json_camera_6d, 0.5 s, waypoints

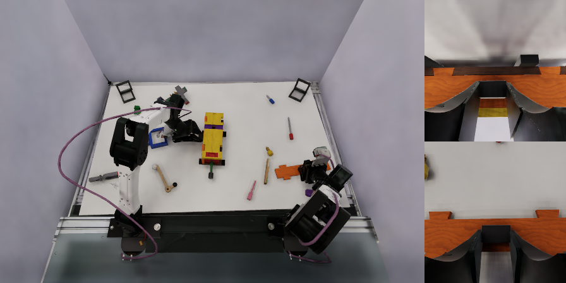R 396 113 1013, -14 -50 85, 99 -15 8, 33. L -64 -19 1078, 45 48 75, 6 -86 51, 34. Camera 961, -1 -51 -86
{"right": {"position": [0.396, 0.113, 1.013], "rotation": [-0.084, -0.854, -0.513, 0.986, -0.146, 0.081], "gripper": 0.033}, "left": {"position": [-0.064, -0.019, 1.078], "rotation": [-0.890, 0.187, 0.416, 0.059, -0.857, 0.511], "gripper": 0.034}}

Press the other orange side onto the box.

{"right": {"position": [0.396, 0.108, 1.005], "rotation": [-0.085, -0.854, -0.513, 0.986, -0.145, 0.079], "gripper": 0.000}, "left": {"position": [-0.064, -0.019, 1.078], "rotation": [-0.889, 0.188, 0.417, 0.059, -0.857, 0.511], "gripper": 0.000}}
